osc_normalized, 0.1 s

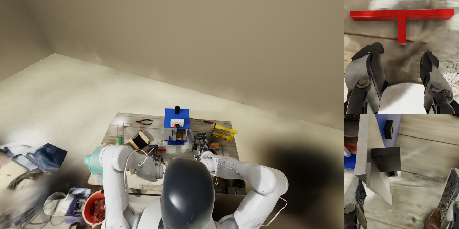R 533 -128 160, 88 22 -43, 24 -97 0, 90. L 437 167 51, 71 11 -69, 15 -99 0, 39. Camera -42 31 1106, 65 4 -76, 9 -100 2

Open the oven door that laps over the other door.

[0.031, -0.045, -0.002, 0.001, -0.003, 0.053, -0.50, 0.000, 0.000, 0.000, 0.000, 0.000, 0.000, 0.33]
